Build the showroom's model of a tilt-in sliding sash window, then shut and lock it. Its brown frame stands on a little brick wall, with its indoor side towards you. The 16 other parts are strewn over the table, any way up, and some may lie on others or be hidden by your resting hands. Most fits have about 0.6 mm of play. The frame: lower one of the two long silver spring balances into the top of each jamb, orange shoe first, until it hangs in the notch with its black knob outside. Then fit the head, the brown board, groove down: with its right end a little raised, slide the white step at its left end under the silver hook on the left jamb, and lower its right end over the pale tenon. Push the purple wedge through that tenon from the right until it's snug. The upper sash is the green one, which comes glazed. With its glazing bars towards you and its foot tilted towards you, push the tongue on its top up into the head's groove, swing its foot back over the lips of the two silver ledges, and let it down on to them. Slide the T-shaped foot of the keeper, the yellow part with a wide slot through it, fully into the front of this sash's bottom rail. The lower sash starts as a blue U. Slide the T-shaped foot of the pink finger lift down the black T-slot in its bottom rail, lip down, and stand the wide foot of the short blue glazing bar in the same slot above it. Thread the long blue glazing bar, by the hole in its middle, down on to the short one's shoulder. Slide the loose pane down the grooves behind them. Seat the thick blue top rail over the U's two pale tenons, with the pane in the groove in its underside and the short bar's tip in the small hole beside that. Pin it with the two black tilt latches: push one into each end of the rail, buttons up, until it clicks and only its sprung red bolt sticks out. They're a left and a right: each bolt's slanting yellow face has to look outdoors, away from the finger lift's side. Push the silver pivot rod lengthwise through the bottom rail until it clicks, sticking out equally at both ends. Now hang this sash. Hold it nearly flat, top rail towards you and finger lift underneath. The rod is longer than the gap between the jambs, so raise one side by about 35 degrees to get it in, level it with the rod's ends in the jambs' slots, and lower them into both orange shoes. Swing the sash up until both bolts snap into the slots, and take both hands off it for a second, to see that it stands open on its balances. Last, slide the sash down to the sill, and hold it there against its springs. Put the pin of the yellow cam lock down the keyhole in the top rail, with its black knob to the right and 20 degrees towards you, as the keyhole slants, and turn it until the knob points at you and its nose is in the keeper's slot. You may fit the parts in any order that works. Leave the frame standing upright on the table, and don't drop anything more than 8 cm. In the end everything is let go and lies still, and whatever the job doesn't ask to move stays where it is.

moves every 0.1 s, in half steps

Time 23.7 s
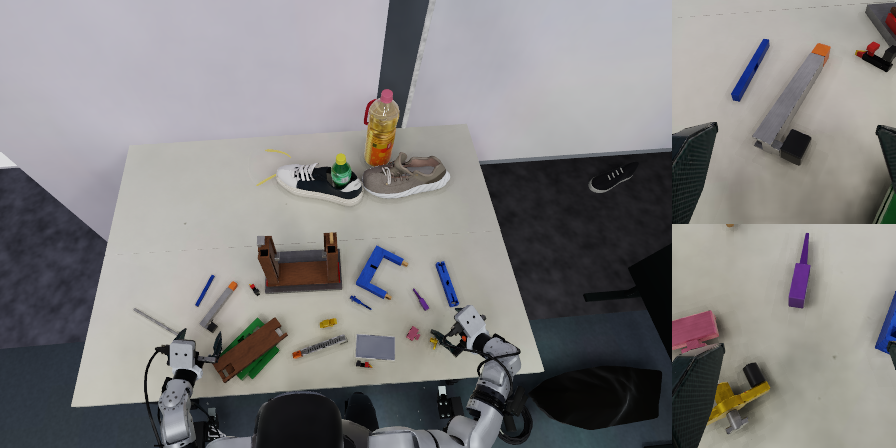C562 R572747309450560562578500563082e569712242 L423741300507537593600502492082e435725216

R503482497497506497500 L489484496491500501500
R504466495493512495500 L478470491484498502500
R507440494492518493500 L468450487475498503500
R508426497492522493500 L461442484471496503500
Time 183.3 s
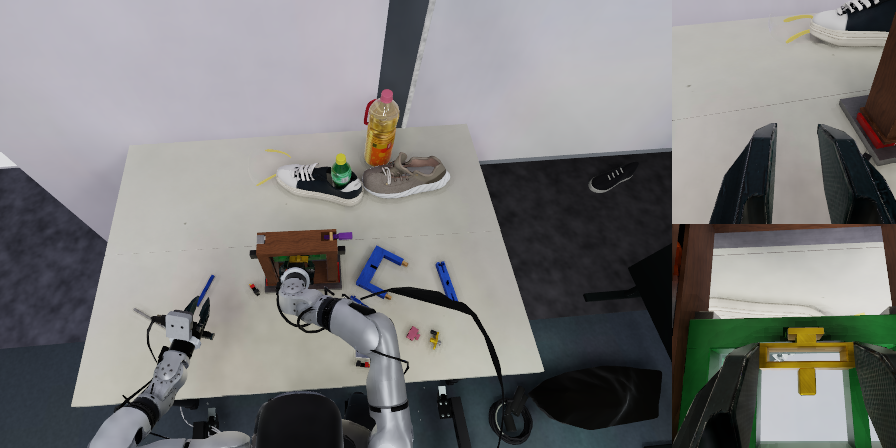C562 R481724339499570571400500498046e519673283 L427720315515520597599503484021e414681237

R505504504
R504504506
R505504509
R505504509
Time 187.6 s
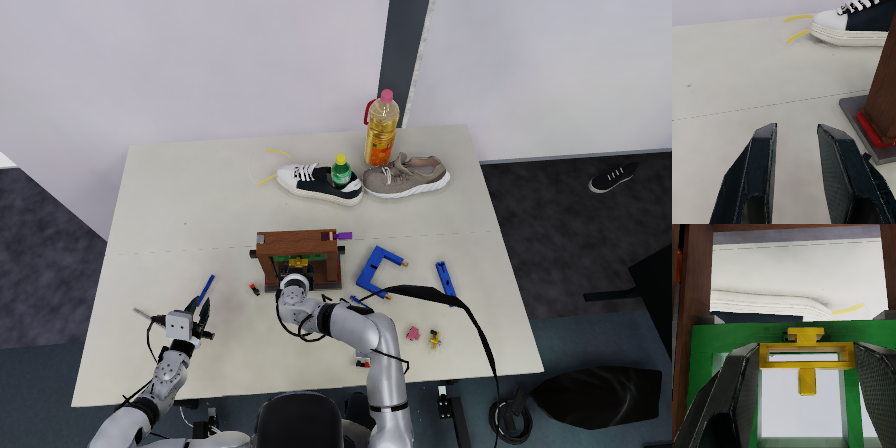C562 R481724337499565576400500499046e519673284 L427720315515520597599503484021e414681237

hold
R504500501
hold
hold
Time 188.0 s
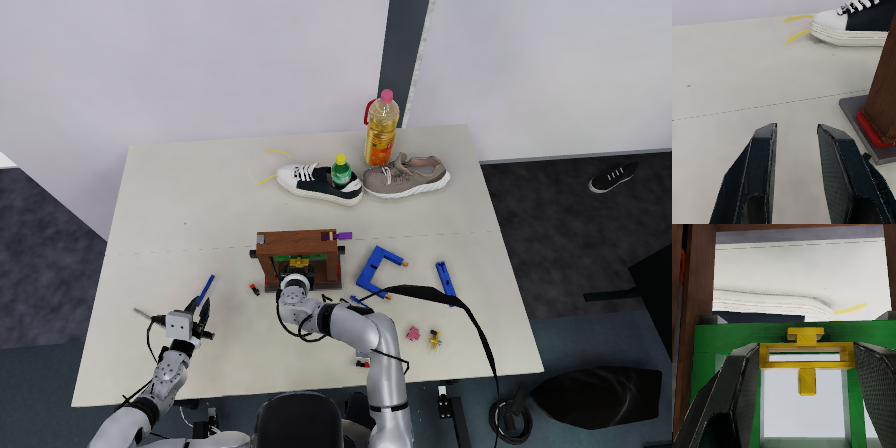C562 R481724337500565576400501499046e519673284 L427720315515520597599503484021e414681237

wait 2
R501500503
R500500504
R502498505
R501498507
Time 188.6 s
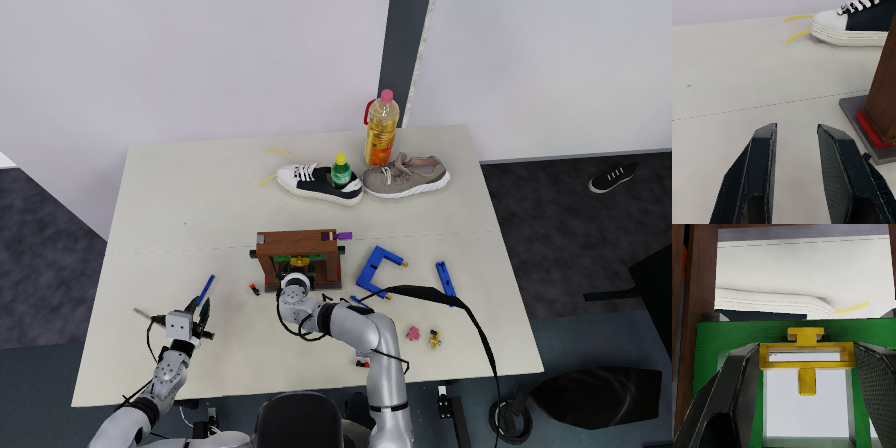C562 R482724338500565576400501499046e519674284 L427720315515520597599503484021e414681237

hold
hold
hold
hold
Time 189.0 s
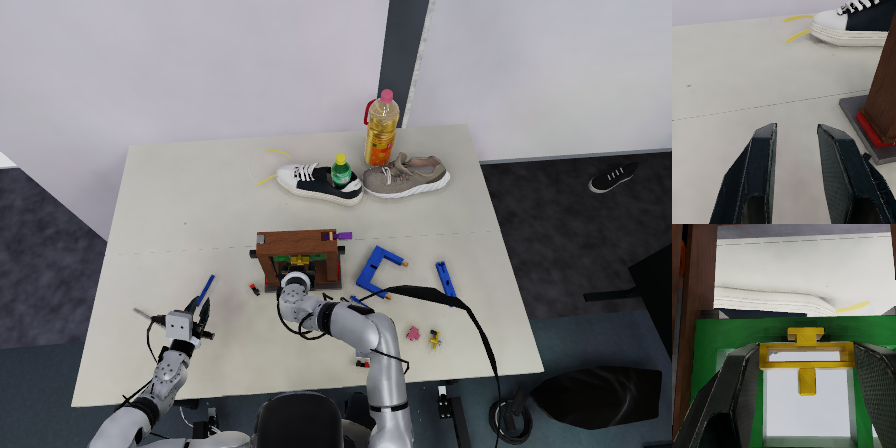C562 R482724338500565576400501499046e519674284 L427720315515520597599503484021e414681237

hold
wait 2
R499502502
hold
R500502504
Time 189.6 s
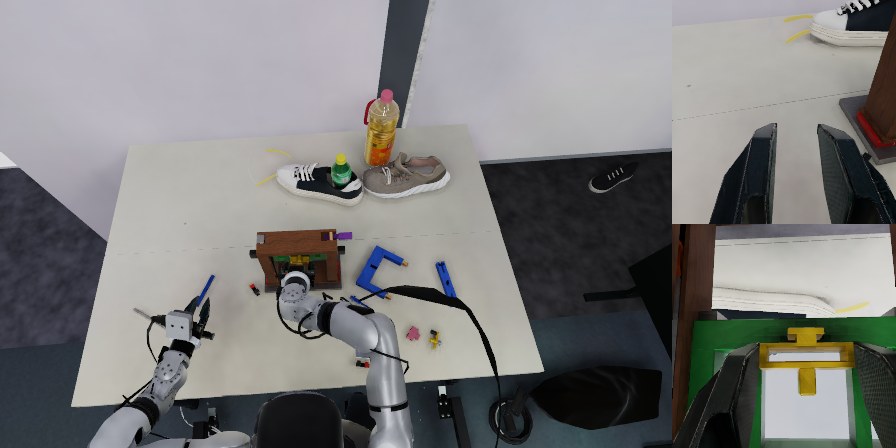C562 R482724339500565576400501499046e519674284 L427720315515520597599503484021e414681237

R500500504
R500500504
R499500504502500501490
R500500504
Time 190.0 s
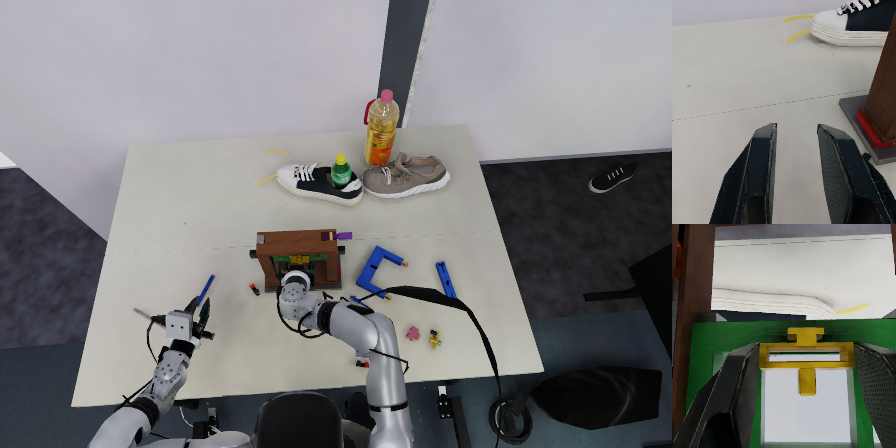C562 R482724339500565576400501499046e519674284 L427720315515520597599503484021e414681237

R500498506
R500498506
R499496508
R499496513
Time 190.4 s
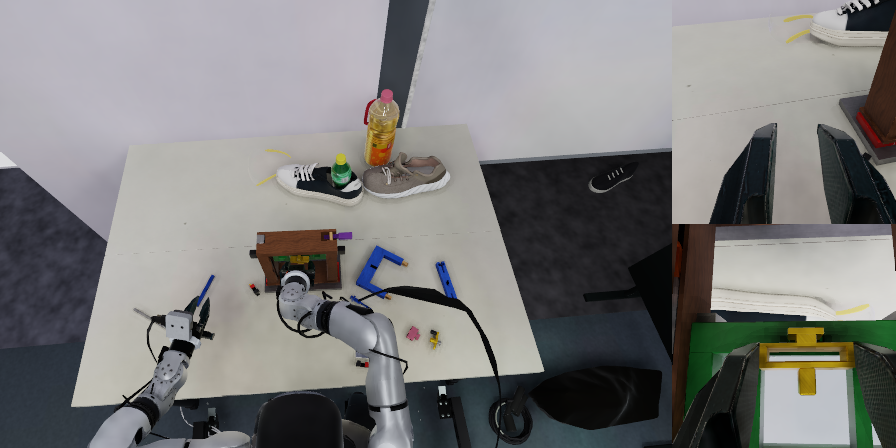C562 R481725340500565576400501499046e518674284 L427720315515520597599503484021e414681237

R500498511
R502498505
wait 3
R500498504503500499490
R501498507
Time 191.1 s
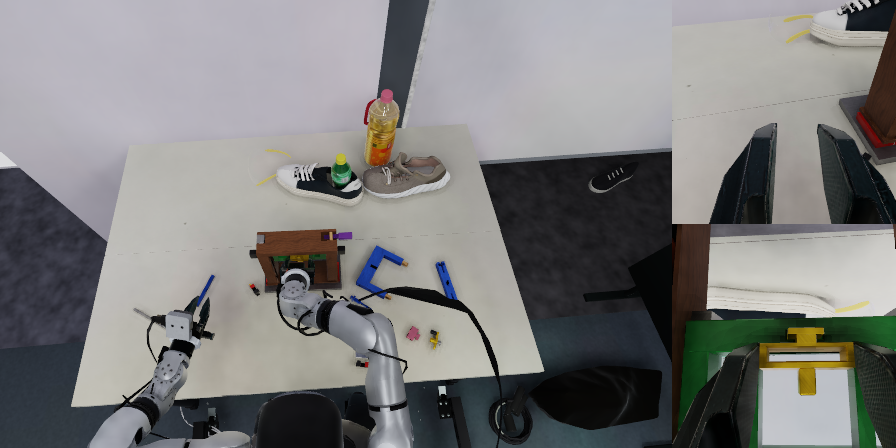C562 R481725340500565576400500499046e518675284 L427720315515520597599503484021e414681237

R501498507
R501500503
R499500502504500500514
R499500502504500500513
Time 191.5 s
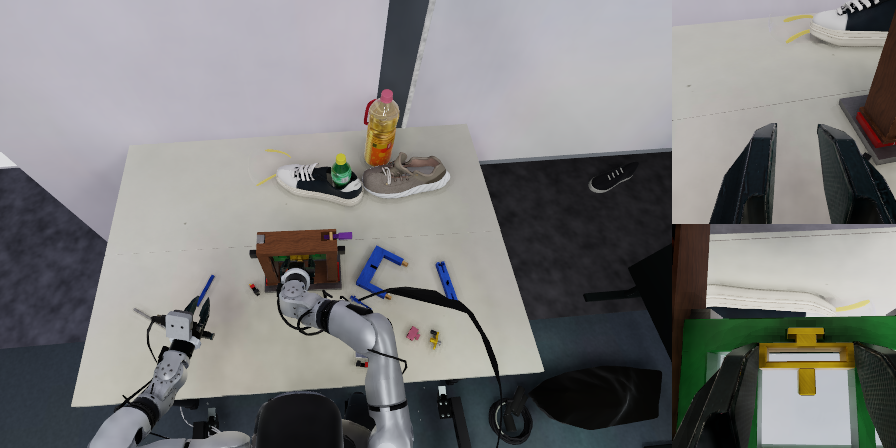C562 R482724341500564577400501499051e518675284 L427720315515520597599503484021e414681237

R501500503502500501510
R497500501
hold
hold
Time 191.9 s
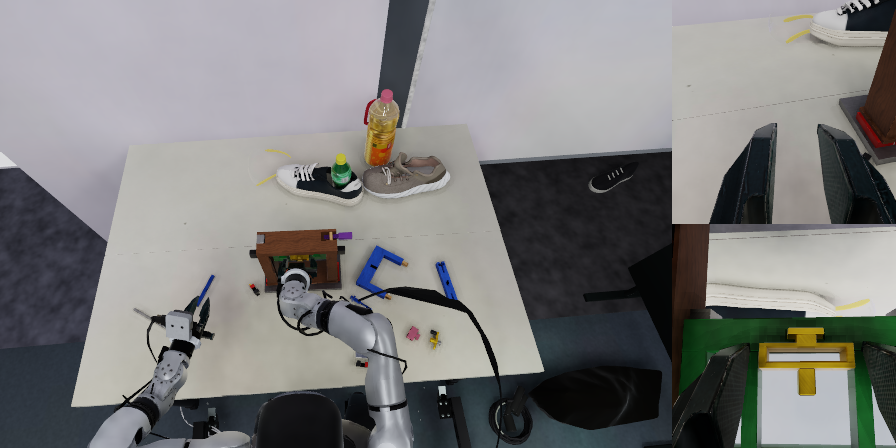C562 R481725341500564577400501499056e518675284 L427720315515520597599503484021e414681237

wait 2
R502500486
R503500471
R502500473
R498498484
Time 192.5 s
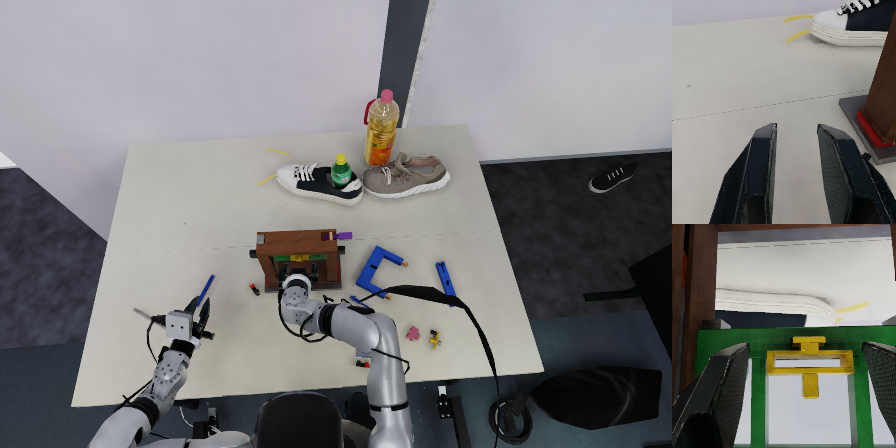C562 R482725338500564577400500499057e519674284 L427720315515520597599503484021e414681237

R496494494
R497494497
R496498500500500500460
R494504504500500500460
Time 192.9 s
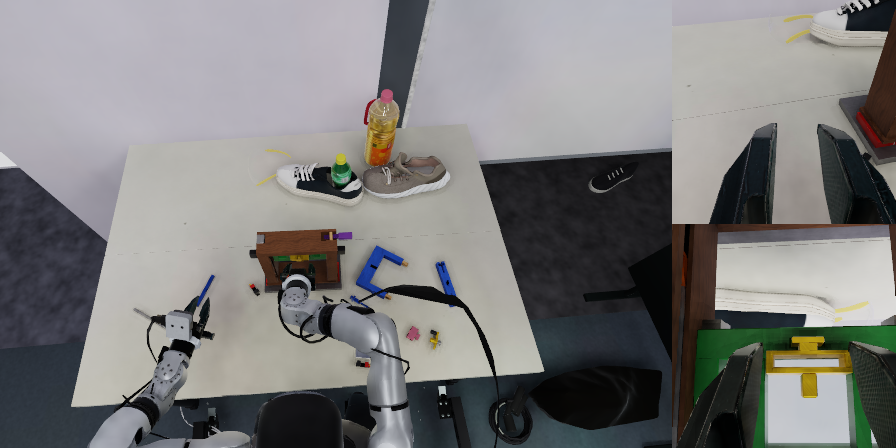C562 R482725338500563577400500499033e519674284 L427720315515520597599503484021e414681237

R496504505500500500460
R498504499500498500476
R499504502499498497492
R500504506
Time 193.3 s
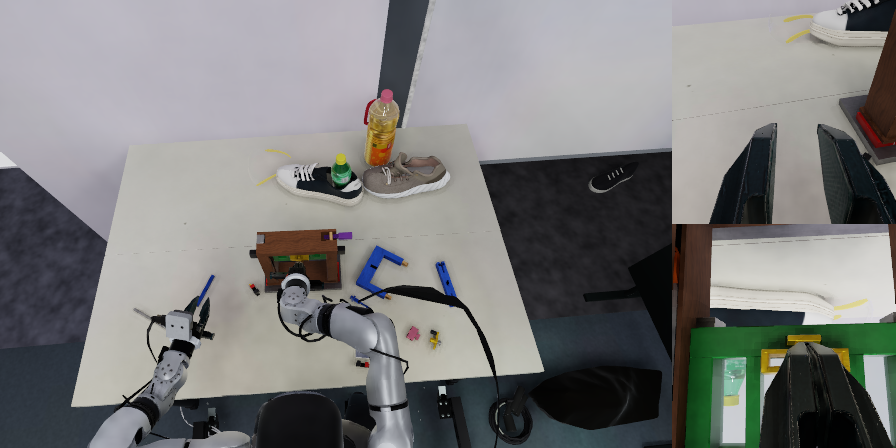C562 R481725339499563578400500499000e519675284 L427720315515520597599503484021e414681237

R499504513
R499506513
R501506509
R503504508
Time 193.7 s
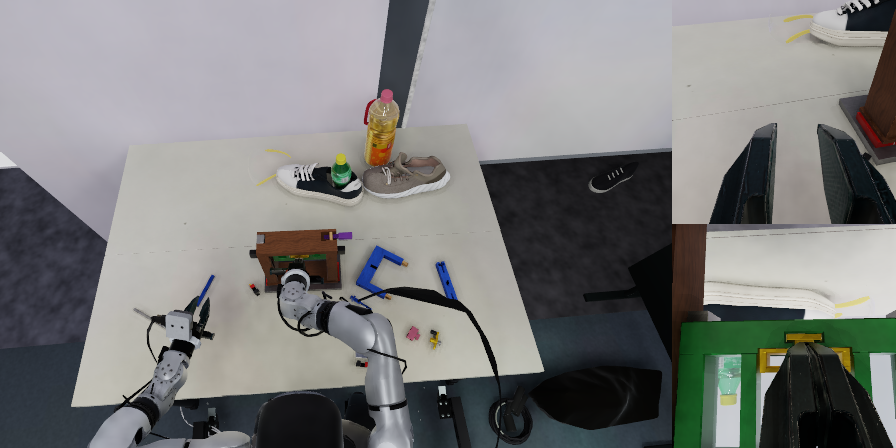C562 R481725341500562578400501499000e518676284 L427720315515520597599503484021e414681237

R502500505500502500500
R504498506
R504498506
R504498506
R504500495
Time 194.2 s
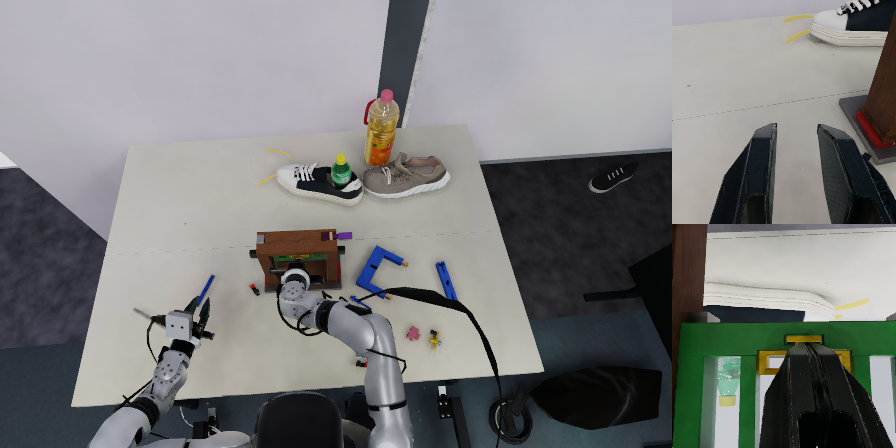C562 R481725341500563578400501499000e518676284 L427720315515520597599503484021e414681237

R503500486
R504502480
R500502483
R499500487
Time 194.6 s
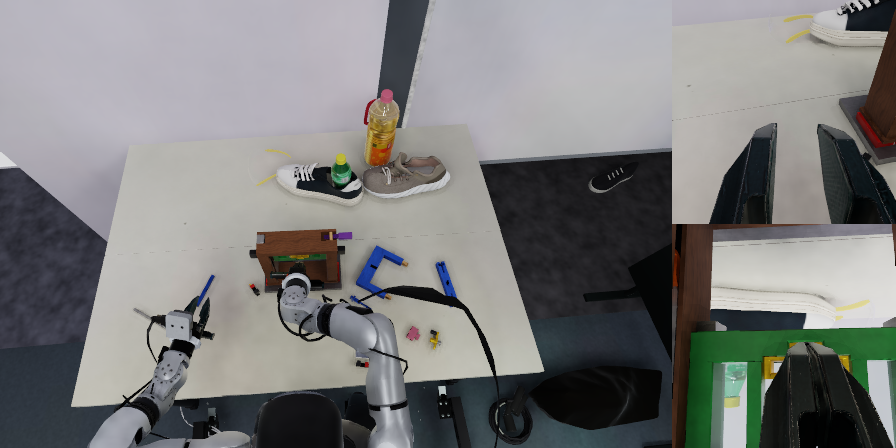C562 R482726339500563578400500499000e519675284 L427720315515520597599503484021e414681237

R499498487498498499500
R499498482
R499498480
R496500483
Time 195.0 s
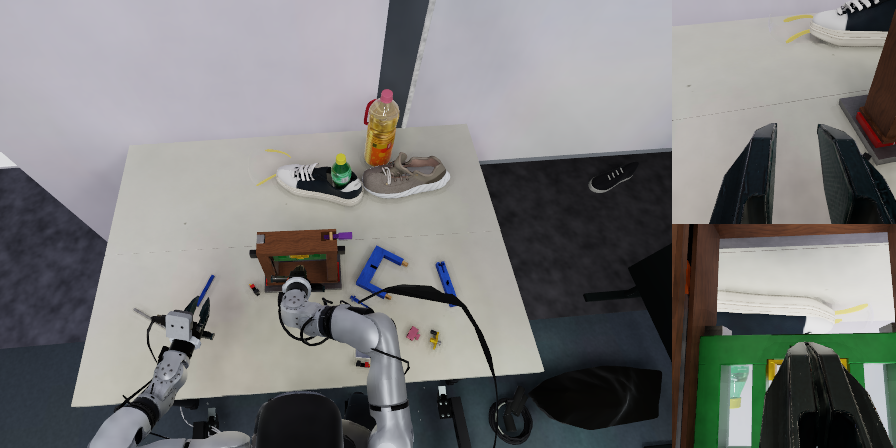C562 R482726337500563577400501499000e519675284 L427720315515520597599503484021e414681237

R496498490
R496496494
R495496496
R495496496
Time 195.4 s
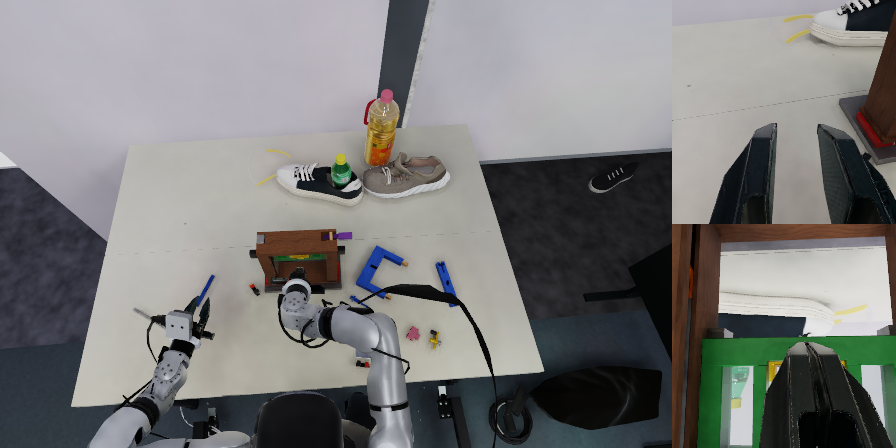C562 R482726336500563577400501499000e520674284 L427720315515520597599503484021e414681237

R496496499
R496496499
R496498499
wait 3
R508506490491506507540
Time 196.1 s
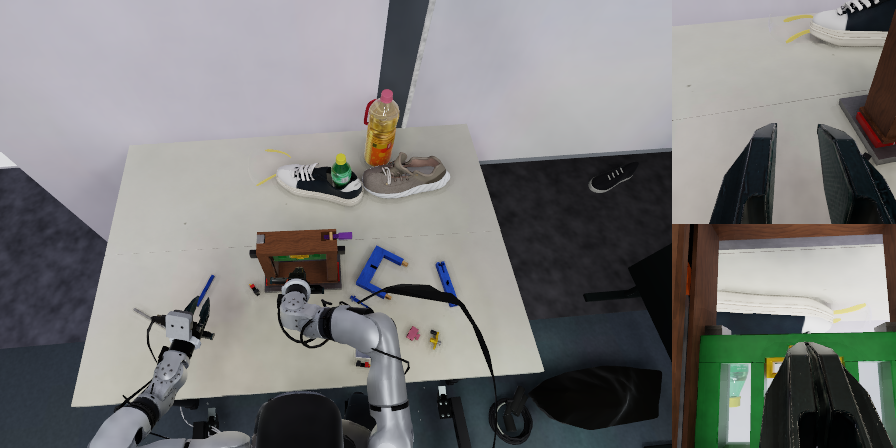C562 R482726336499563577400500499005e520674284 L427720315515520597599503484021e414681237

R520512482483512517540
R529518471474518526532
R531522467471522529513
R529518464471522529500
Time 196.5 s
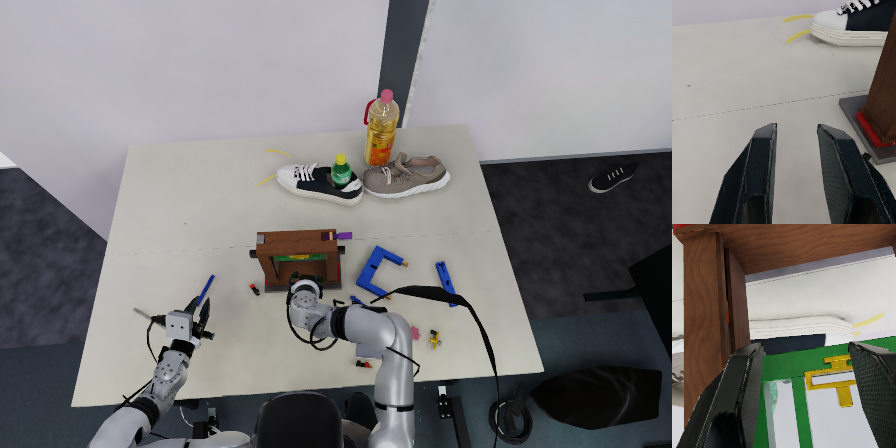C562 R487727332498573569401487511043e527674284 L427720315515520597599503484021e414681237

R528514464471522529500
R528512464470522531500
R527510466472524532500
R526506467472524532500
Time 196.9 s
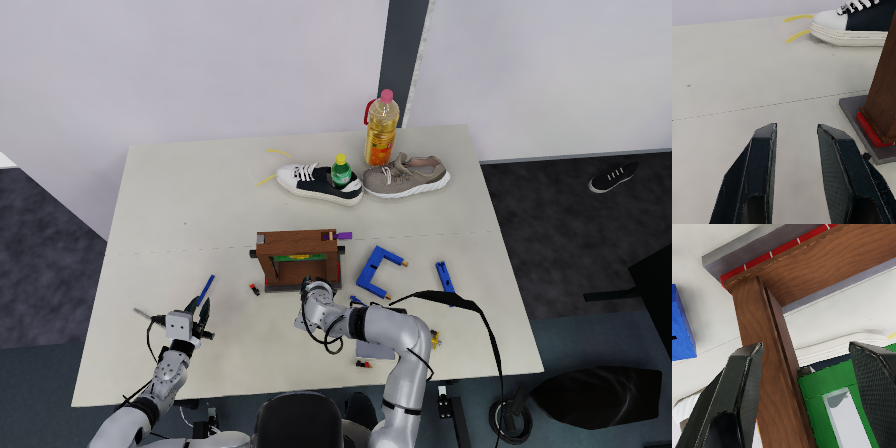C562 R494728327494582557408474529043e536674283 L427720315515520597599503484021e414681237

R526504467474524533500
R527502470474524533500
R528502473475524531500
R529500475477526532500
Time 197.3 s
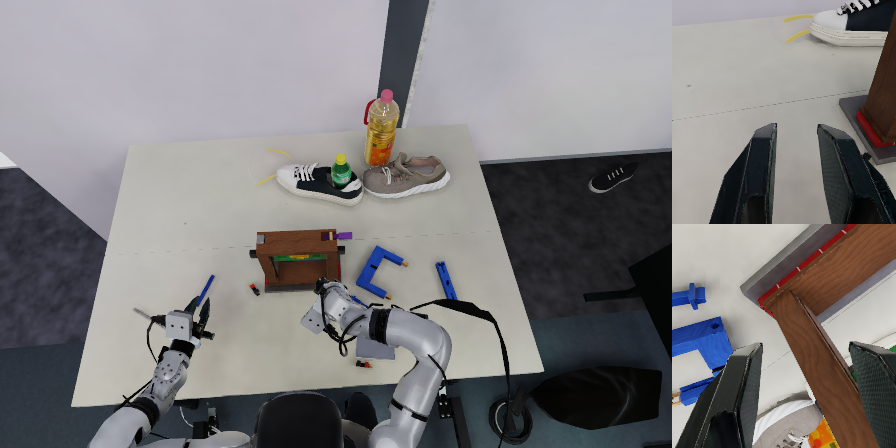C562 R500728323488588547420463548043e545674281 L427720315515520597599503484021e414681237

R530498478477526532500
R532498480477526530500
R532500485477526530500
R531502487477528530500
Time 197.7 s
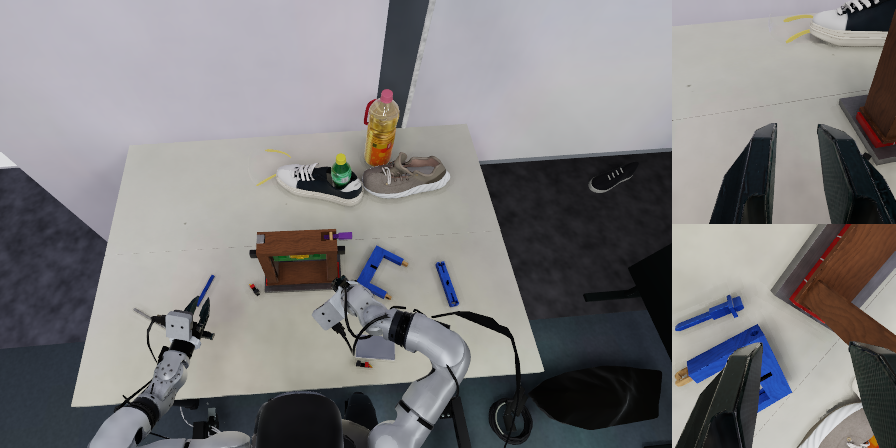C562 R508727321481590539437458566043e553675276 L427720315515520597599503484021e414681237

R532500489477528530500
R534500496479530530500
R533502498481530531500e530520478
R532504502481530531500e527522481
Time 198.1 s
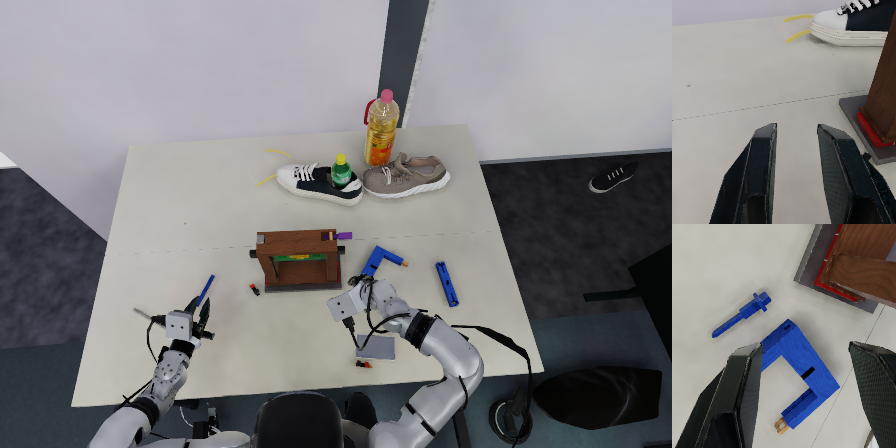C562 R516728321474591532459459582043e558677272 L427720315515520597599503484021e414681237

R532502506483530532500
R530500512483528532500
R530504512483530532500
R530508512485530533500
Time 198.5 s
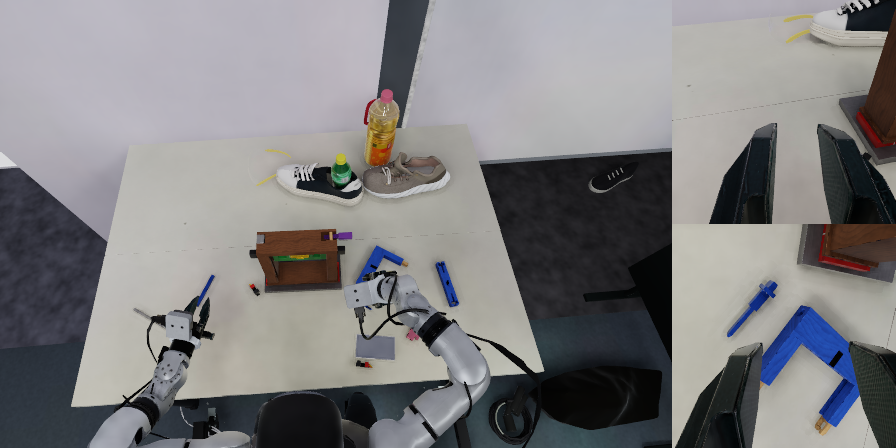C562 R523729323464589529482463591043e562680270 L427720315515520597599503484021e414681237

R530510512484532535500
R529514514484530535500
R528514516486530535500
R527518513486532535500
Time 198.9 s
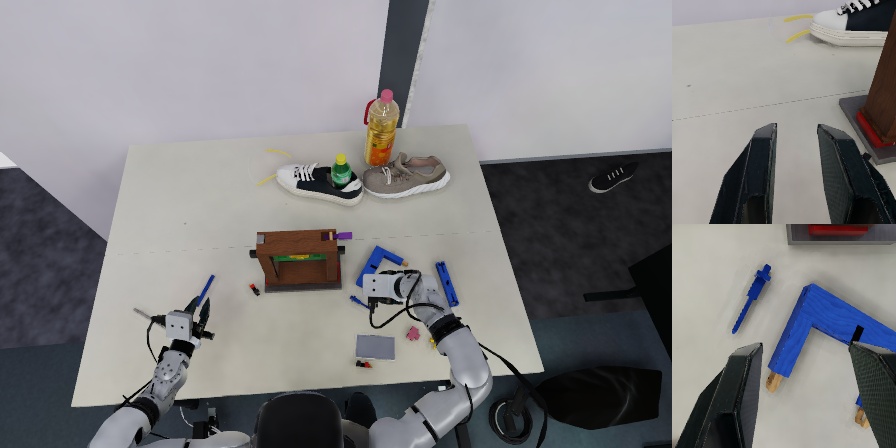C562 R529733325455584529506471596043e563684268 L427720315515520597599503484021e414681237

R523520512486532535500
R523524512486532535500
R522526511487530533500
R512516507490520524500
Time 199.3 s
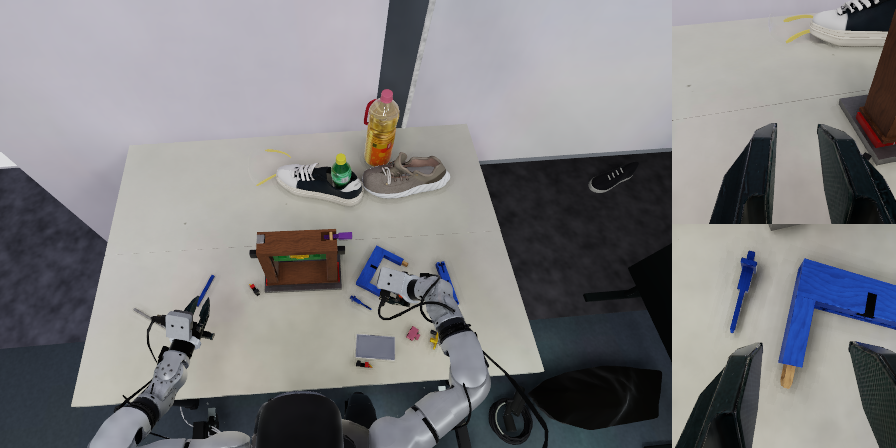C562 R534738326447579530526482595043e564687268 L427720315515520597599503484021e414681237

R507514503492516520500
R506516500492516520500
R506520500491518522500
R504512501493514519500
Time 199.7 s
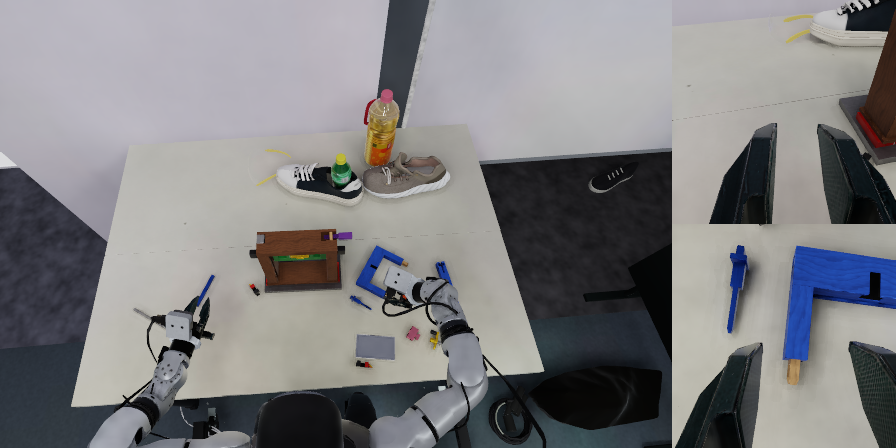C562 R536742327442575532538490592043e564691268 L427720315515520597599503484021e414681237

R502510501494512515500
R503510499494510515500
R501514498494510515500
R501514498494510515500
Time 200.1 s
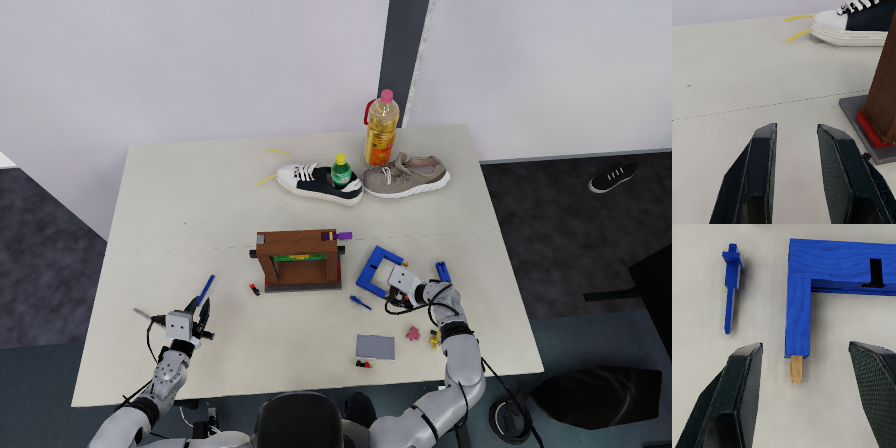C562 R537744327440573533544496590043e563693268 L427720315515520597599503484021e414681237

R501510498495510513500
R501504498496508509500
R498502499498504506500
R496502499
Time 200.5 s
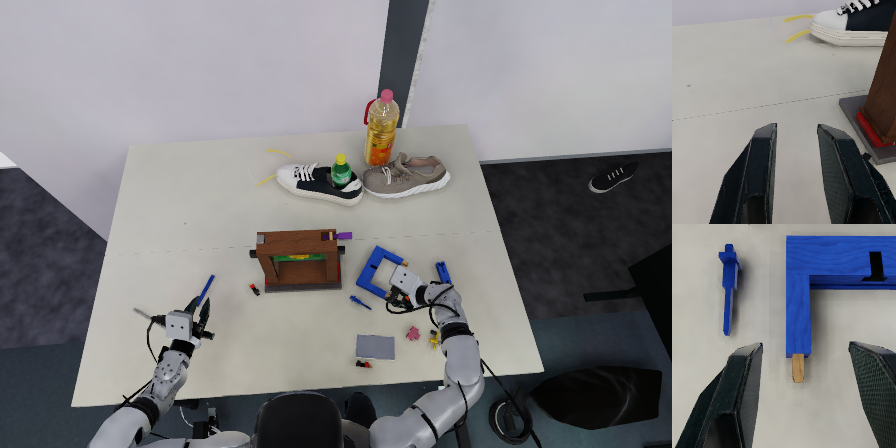C562 R538745327438571534547498588043e563694268 L427720315515520597599503484021e414681237

hold
hold
hold
hold
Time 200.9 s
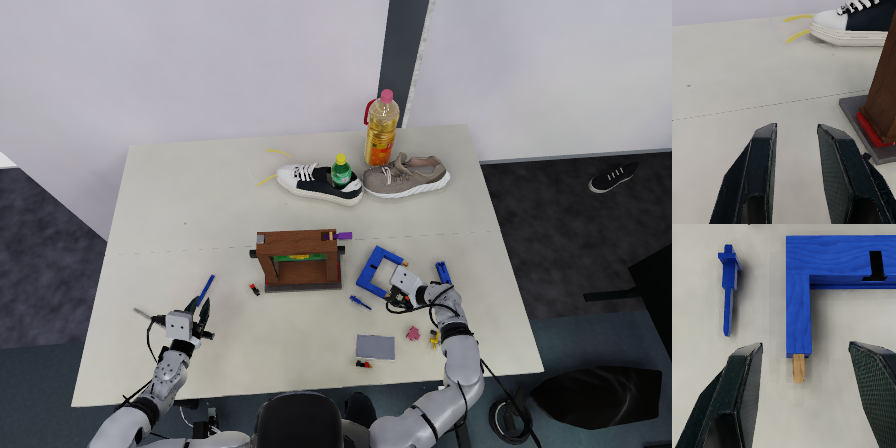C562 R538745327438571534547499588043e563694268 L427720315515520597599503484021e414681237

hold
hold
hold
R486514507499500502495
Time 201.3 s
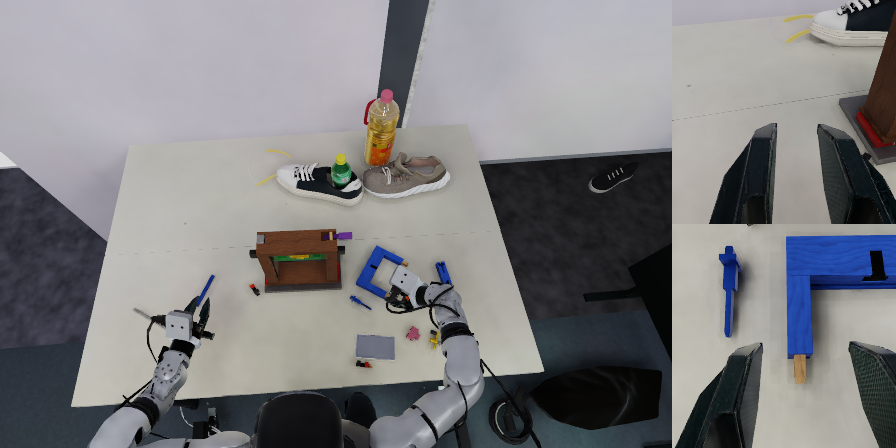C562 R537746327437570534547500588042e563695269 L427720315515520597599503484021e414681237

R472530515499502502495
R474532517
R483528515
R487526512
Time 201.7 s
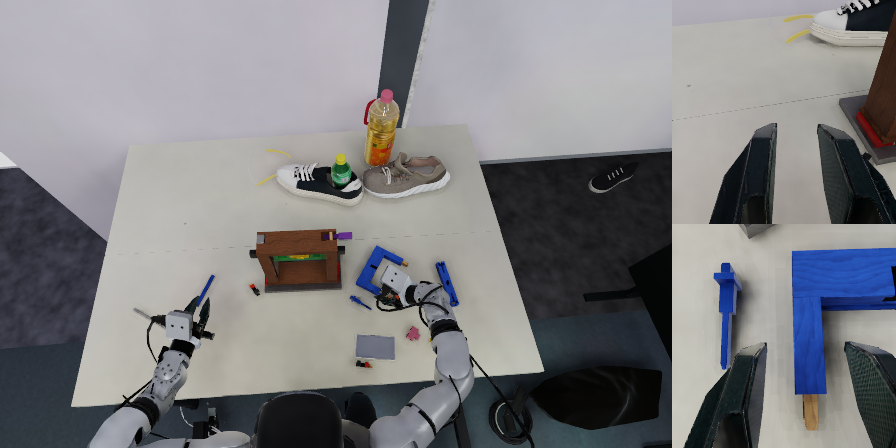C562 R531750329436569534548502588039e559698271 L427720315515520597599503484021e414681237

R485528511
R487528512
R487528512
R490524509
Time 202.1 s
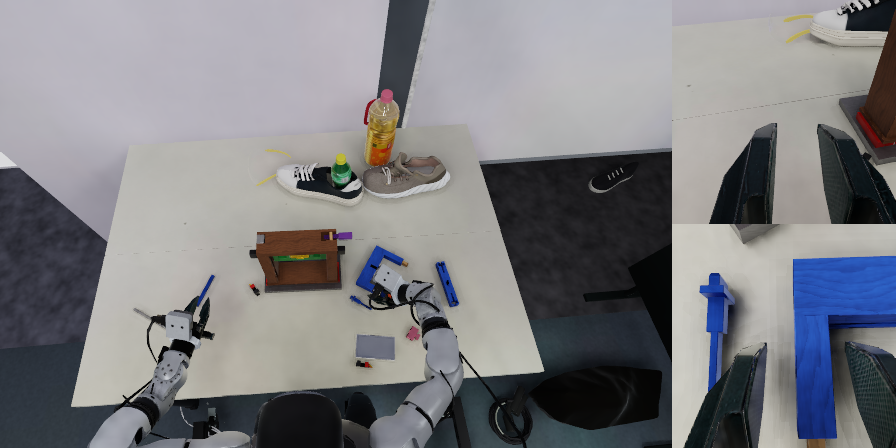C562 R528755331436569534548502588039e556701274 L427720315515520597599503484021e414681237

R493522508
R498514506
R501508503
R504504500
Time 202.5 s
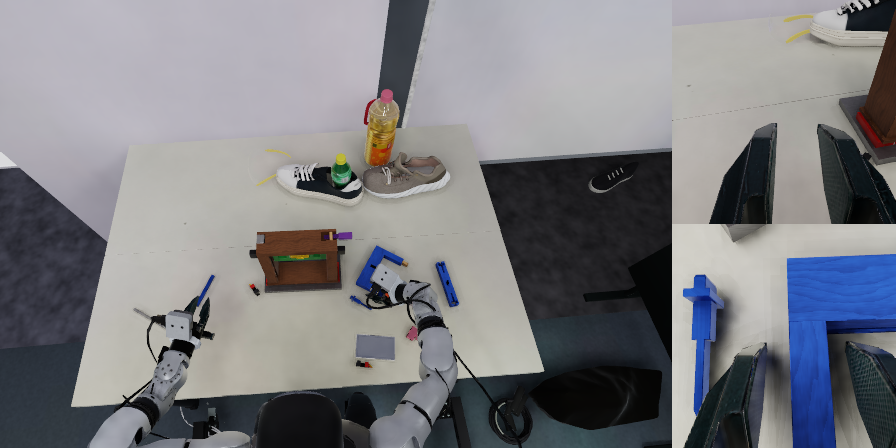C562 R527756333437569535549501587039e554703275 L427720315515520597599503484021e414681237

hold
R501502498500496496461
R499502497500496496461
R498502499501498498476
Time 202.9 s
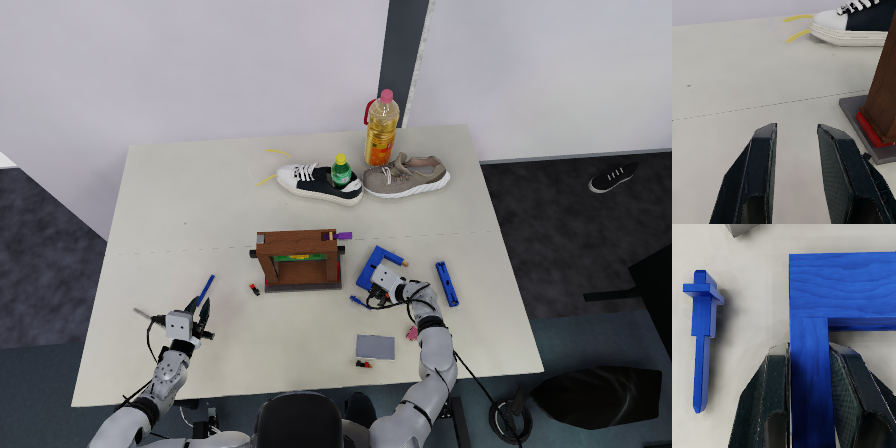C562 R527757332437570534548501588016e554703275 L427720315515520597599503484021e414681237

R498500499501498498484
R500500500501500498485
R500500500500500500485
R500486500
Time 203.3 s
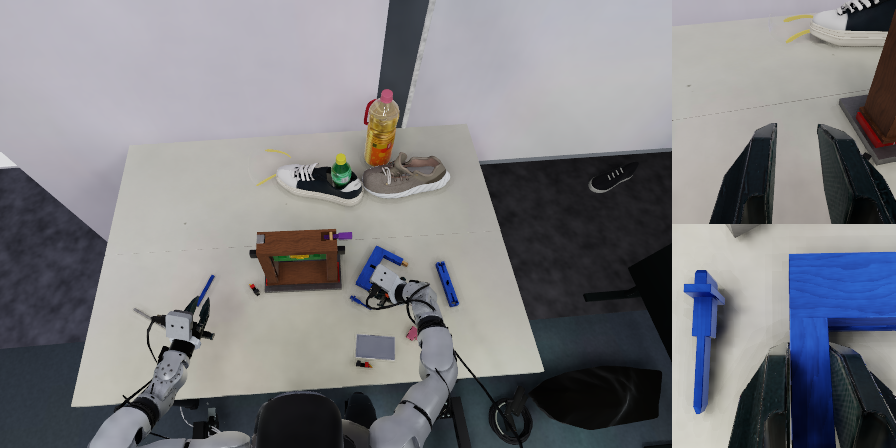C562 R527757332437570534548500588016e554702275 L427720315515520597599503484021e414681237

R502472501
R498454499
R495442502
R493458501
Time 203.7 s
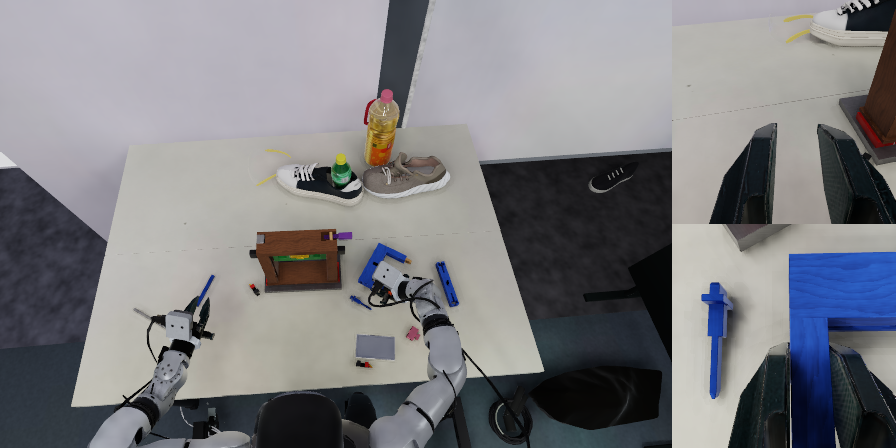C562 R528751332438571534548500588016e557698274 L427720315515520597599503484021e414681237

R490478503
R492490503
R497488507
R497488507
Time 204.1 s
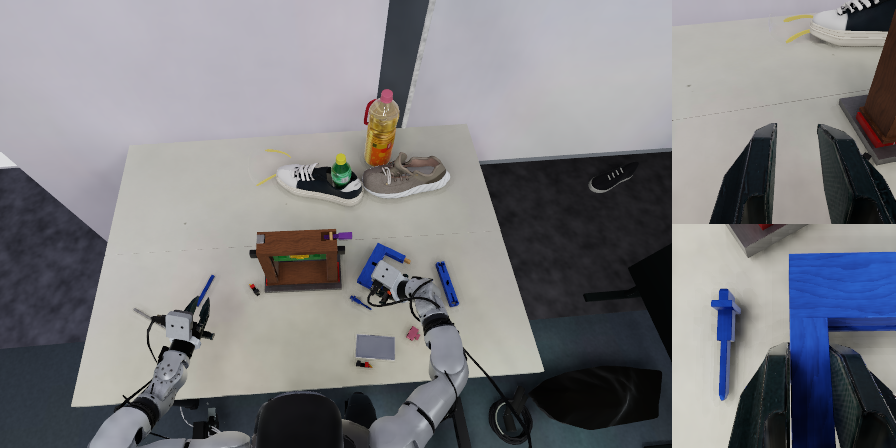C562 R528750332438571533548501588016e557697274 L427720315515520597599503484021e414681237

R497488507
R496490505
R499494504
R499496502
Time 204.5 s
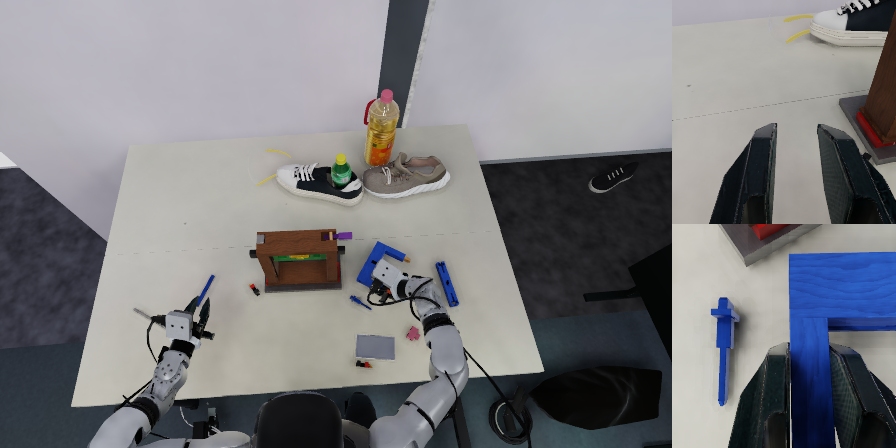C562 R527748332437570534548501588016e558697273 L427720315515520597599503484021e414681237

hold
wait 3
R499488487505488493490
R498474473507478488490
R496468455511466478490
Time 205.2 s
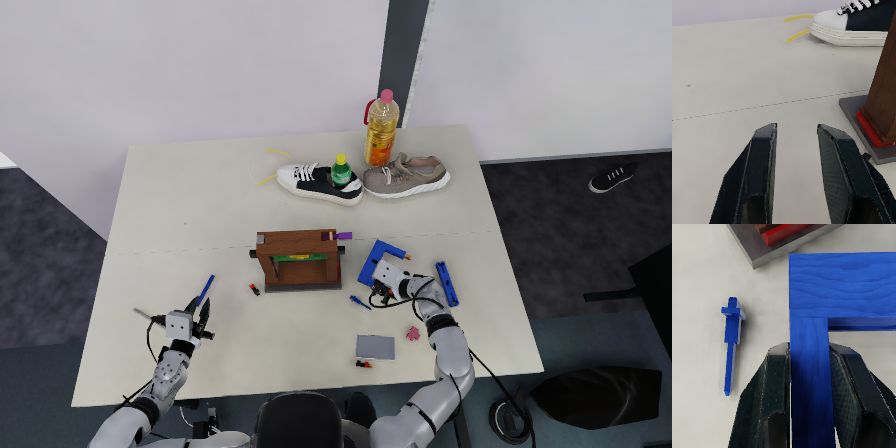C562 R528744330438571533542495591016e560694272 L427720315515520597599503484021e414681237

R490474444510462476490
R490480438510460474490
R490484438509460473490
R494490439509462471490
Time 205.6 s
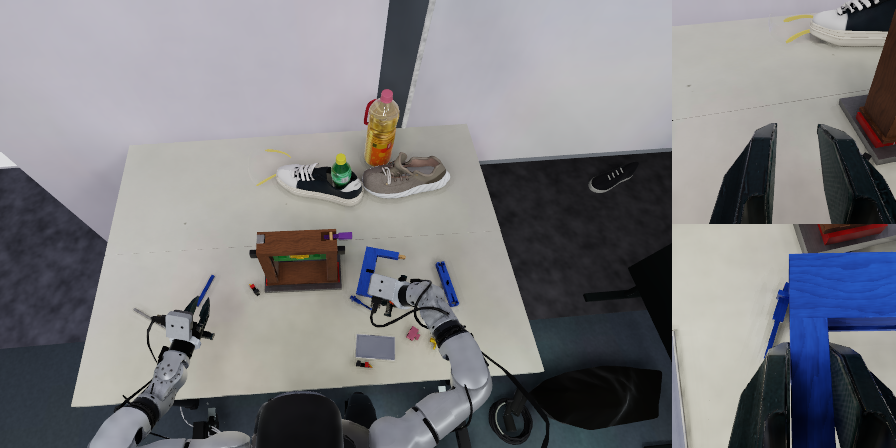C562 R527739322442577526523485596016e564687267 L427720315515520597599503484021e414681237

R496494440510462470490
R500498440509464467490
R502500442509464467490
R503504445509466467490
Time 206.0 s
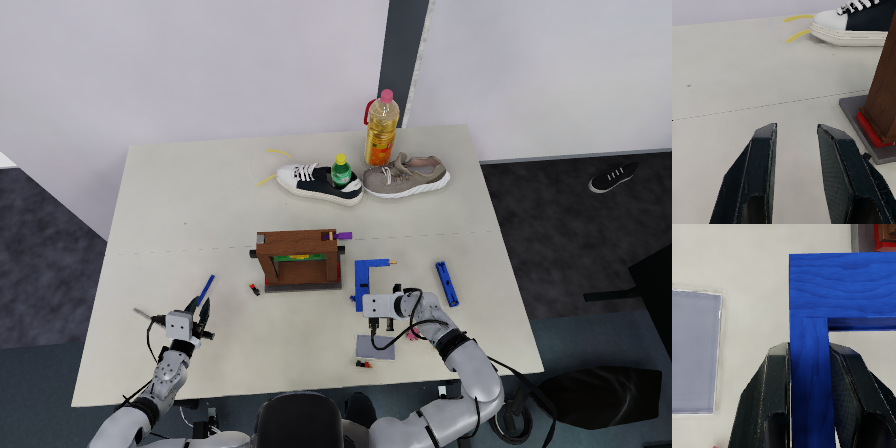C562 R527736311452586520495475597016e567682262 L427720315515520597599503484021e414681237

R506506447507466466490
R509508452508466464490
R512508455510468465490
R512510460510468465490
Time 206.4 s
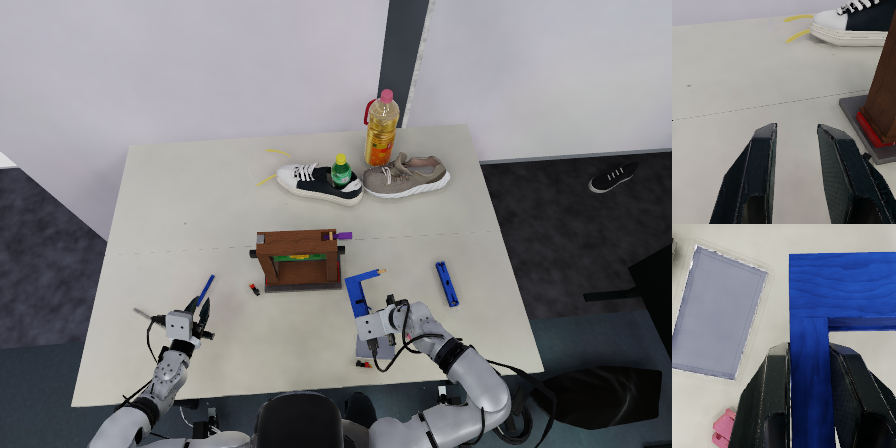C562 R527735303466592517471472592016e568679259 L427720315515520597599503484021e414681237

R513510462512468466490
R513508468512468464490
R514508471514470465490
R511506478516470465490
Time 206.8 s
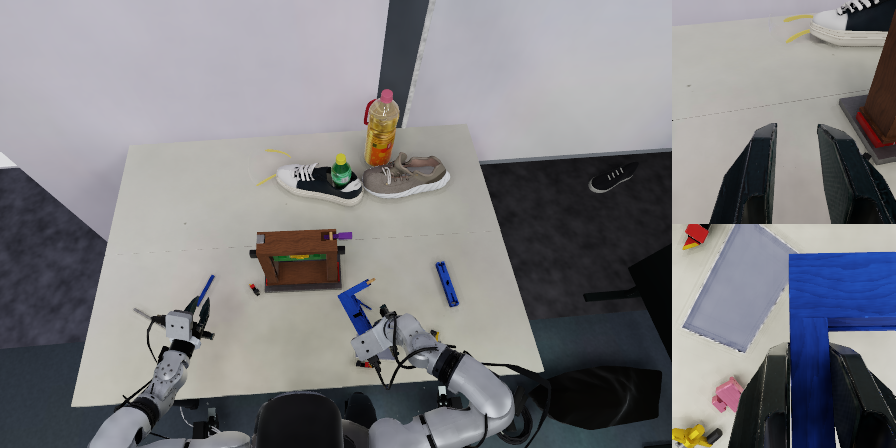C562 R529735298480596520449472581016e568677257 L427720315515520597599503484021e414681237

R509506482515470467490
R506506491517468468490
R501506496519468469490
R494504504520468471490
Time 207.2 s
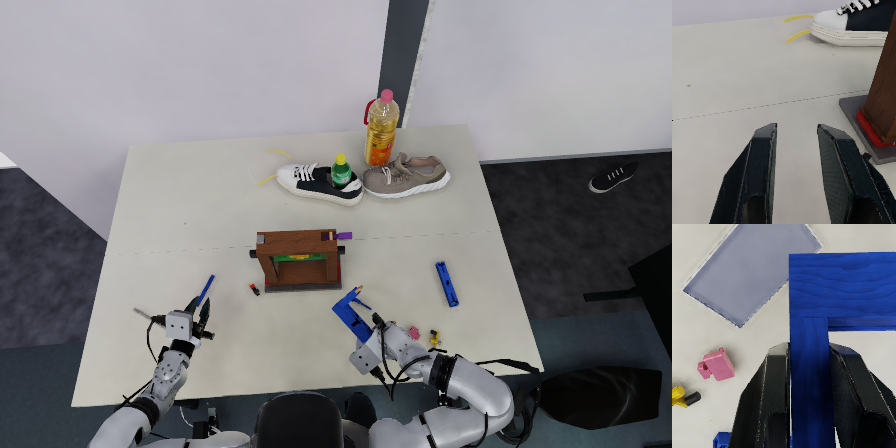C562 R529735297492595529430474566016e568677258 L427720315515520597599503484021e414681237

R490502509522468472490
R483504517525468476490
R477504521524466477490e489528532
R468506526525466480490e484534539
